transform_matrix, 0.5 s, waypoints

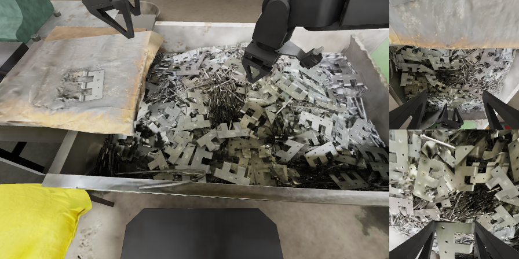R 574 -138 190, 8 -3 -100, -81 58 -9, 51. L 589 151 313, 5 -22 -98, 100 -1 5, 75. Base. Camera 219 23 503, 51 0 -86, 0 -100 0
right matrix: -0.579 -0.811 0.083 0.574 -0.815 0.579 -0.034 -0.138 -0.020 -0.087 -0.996 0.190; gripper: 0.051
left matrix: 0.025 0.999 0.046 0.589 0.976 -0.015 -0.215 0.151 -0.214 0.051 -0.975 0.313; gripper: 0.075
base: 0.000 0.000 0.000

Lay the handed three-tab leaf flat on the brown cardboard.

right matrix: -0.257 -0.961 0.107 0.589 -0.966 0.256 -0.024 -0.049 -0.005 -0.109 -0.994 0.230; gripper: 0.040
left matrix: 0.152 0.987 0.045 0.615 0.955 -0.135 -0.265 0.101 -0.255 0.084 -0.963 0.292; gripper: 0.076
base: 0.000 0.000 0.001
